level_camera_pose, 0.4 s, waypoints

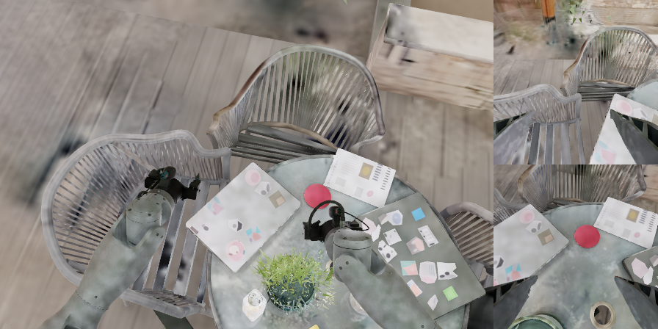R 229 1087 385, -2 82 58, 100 0 3, 82. L -154 1086 525, 23 57 79, 97 -3 -25, 83. Camera 1313, 2 89 46, 100 -2 0
R557772346498582558600500503082 L462771381523557579597497475083

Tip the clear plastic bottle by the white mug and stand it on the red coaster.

R564767344502582557600500496082 L463773372527556578595497470083
